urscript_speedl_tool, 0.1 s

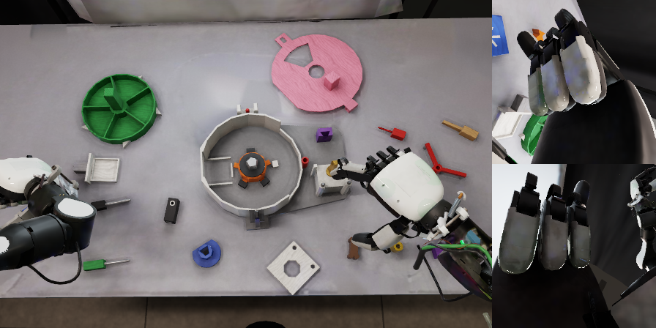R 150 733 185, -82 57 -6, 26 28 -92, 94, tips 29 130 73, 31 13 84, 25 72 2, 41 69 -11, 56 66 -23. L -434 790 183, -15 98 -10, -59 0 81, 59, tips 26 -116 76, 31 -35 84, 11 -76 7, 25 -76 -5, 41 -76 -18. Camera 856, -3 94 33, 100 3 0

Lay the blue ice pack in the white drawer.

speedl(in_tool([0.000, 0.000, 0.000, 0.00, 0.00, 0.00]), a=5) # right
rq_move(0) # right
set_thumb([0.000, 0.000, 0.000]) # right
set_index([0.000, 0.000, 0.000]) # right
set_middle([0.000, 0.000, 0.000]) # right
set_ring([0.000, 0.000, 0.000]) # right
set_little([0.000, 0.000, 0.000]) # right
speedl(in_tool([0.005, 0.000, 0.007, 0.00, 0.00, 0.00]), a=5) # left
rq_move(77) # left
set_thumb([0.000, 0.000, 0.000]) # left
set_index([0.000, 0.000, 0.000]) # left
set_middle([0.000, 0.000, 0.000]) # left
set_ring([0.000, 0.000, 0.000]) # left
set_little([0.000, 0.000, 0.000]) # left
